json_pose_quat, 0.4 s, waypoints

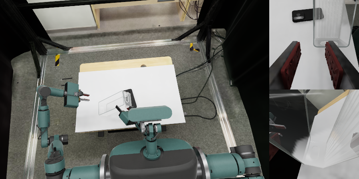R 379 129 207, 77 57 -29, 20 -65 -74, 76. L 462 353 215, 2 -73 -69, -100 -3 0, 25. Camera 32 56 1288, 39 -1 -92, -8 -100 -2
{"right": {"position": [0.379, 0.129, 0.207], "rotation": [0.410, -0.796, 0.095, -0.434], "gripper": 0.076}, "left": {"position": [0.462, 0.353, 0.215], "rotation": [0.276, 0.660, -0.638, 0.285], "gripper": 0.025}}

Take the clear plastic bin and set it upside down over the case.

{"right": {"position": [0.389, 0.124, 0.218], "rotation": [0.391, -0.782, 0.040, -0.485], "gripper": 0.035}, "left": {"position": [0.462, 0.352, 0.215], "rotation": [0.275, 0.659, -0.641, 0.282], "gripper": 0.026}}
